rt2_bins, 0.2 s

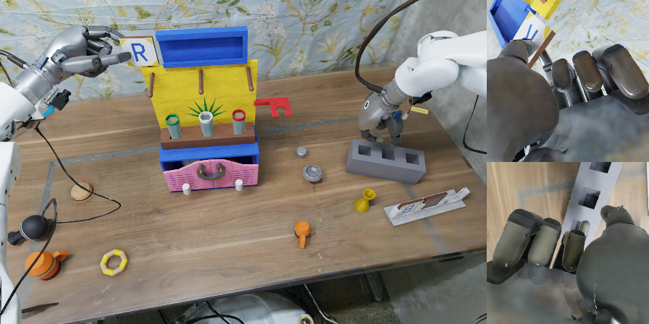R 538 -445 154, -15 -63 -76, -79 -39 48, 23, tips -52 -143 235, -50 -175 235, -22 -139 139, -2 -145 133, 13 -153 127. L 697 141 401, -11 -96 -26, 99 -11 -1, 6, tips -47 162 213, -48 178 214, -21 150 135, -3 156 125, 14 163 110. Camera 108 26 793, 57 -12 -82, -20 -98 0

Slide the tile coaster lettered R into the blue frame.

0 133 107 120 112 127 133 183 128 128 128 128 128 128 128 128 128 128 128 128 128 128 128 128 128 128 128 128 128 255 128 128 128 128 128 128 128 128 128 128 128 128 128 128 128
